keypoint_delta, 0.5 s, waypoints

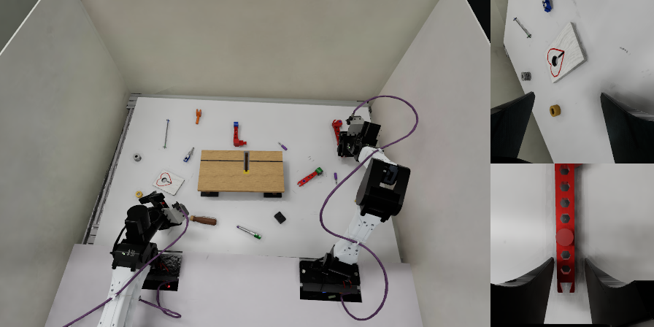R 417 961 585, -3 71 70, 100 0 5, 40. L -305 921 331, 24 48 84, 41 74 -54, 85. Camera 984, 0 88 47, 100 0 0

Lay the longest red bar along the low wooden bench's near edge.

R499499502529500503471500500 L500500500
